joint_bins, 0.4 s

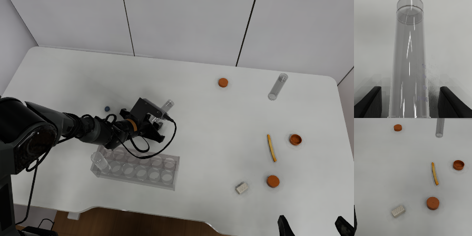R joints 0 -1 -28 6 63 -4, 110 -281 262, 86 12 -50, 12 -99 -4, 100. L joints -25 123 -52 3 -22 0, 410 80 17, 61 -36 -70, -50 -86 0, 45. Camera 19 -49 749, 49 6 -87, 13 -99 0

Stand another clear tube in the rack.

128 128 128 128 128 128 255 128 128 129 124 126 131 55
